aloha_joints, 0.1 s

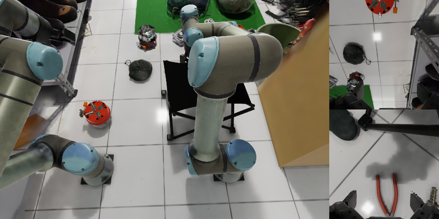R joints 93 -70 99 -113 -98 -34, 549 -182 95, -12 -14 -98, -61 79 -4, 88. L joints 71 -127 111 -104 -83 -14, 376 353 431, 50 -3 -86, 4 100 -2, 88. Camera -189 -26 928, 48 1 -88, -2 -100 -2
[1.248, -2.213, 1.937, -1.818, -1.451, -0.247, 1.00, 1.616, -1.218, 1.736, -1.978, -1.710, -0.595, 1.00]

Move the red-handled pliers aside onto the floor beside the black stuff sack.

[1.248, -2.213, 1.938, -1.818, -1.451, -0.247, 1.00, 1.653, -1.099, 1.708, -1.990, -1.739, -0.641, 1.00]
